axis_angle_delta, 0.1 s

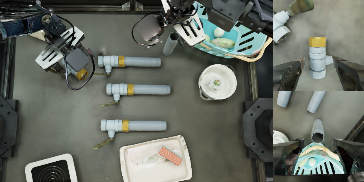R 271 -127 160, 1 0 -100, 88 48 1, 58. L 205 194 55, -27 -11 -96, -74 66 14, 52. Camera 15 -5 734, 15 -2 -99, 1 -100 2

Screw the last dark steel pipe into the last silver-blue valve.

right position: -0.1 -0.1 -3.1; rotation: -0.72 0.70 0.01 0.2; gripper: 5.9
left position: -0.5 -0.3 -1.6; rotation: -0.04 -0.59 -0.81 0.6; gripper: 5.2
